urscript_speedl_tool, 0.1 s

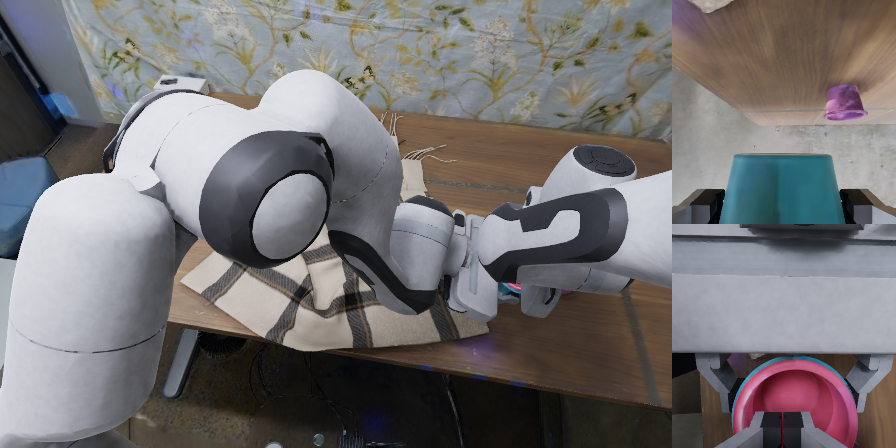R 325 648 381, 1 100 2, 23 -2 97, 1. L 318 679 390, 94 26 -23, 24 0 97, 65. Camera 807, 0 80 60, 100 0 0

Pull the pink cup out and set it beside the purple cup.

speedl(in_tool([0.000, 0.000, 0.000, -0.04, 0.03, 0.00]), a=5) # right
rq_move(251) # right
speedl(in_tool([0.000, 0.000, 0.000, 0.00, 0.00, 0.00]), a=5) # left
rq_move(57) # left
